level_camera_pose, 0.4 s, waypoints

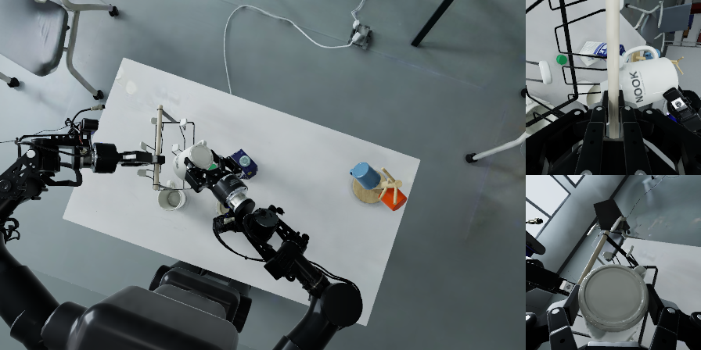R -170 910 106, -64 39 66, 71 63 32, 75. L -280 934 99, 82 58 2, 58 -82 2, 13. Camera 1208, 0 100 6, 100 0 0
R458727277436539566571563532075 L430733275582558502558418502013

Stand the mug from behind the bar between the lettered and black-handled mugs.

R469726267436521574547587515060 L421740288575557534552418524000
